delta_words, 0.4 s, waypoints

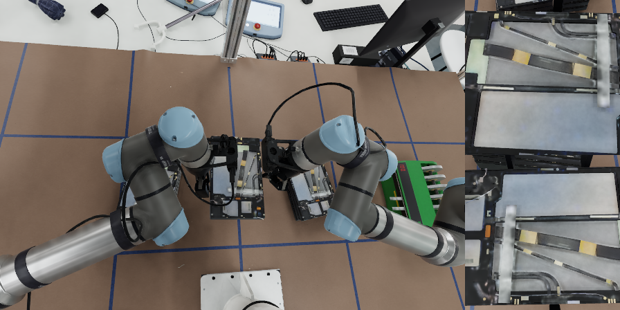R 230 757 249, -25 97 0, -2 -1 100, 0. L 58 770 243, 25 97 0, 3 -1 -100, 88. Camera 980, 16 92 37, 99 -17 0

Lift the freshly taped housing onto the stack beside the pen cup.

R left 40 down 3 near 10 ccw 1 tipleft 1 L left 32 down 1 near 3 tipaway 0
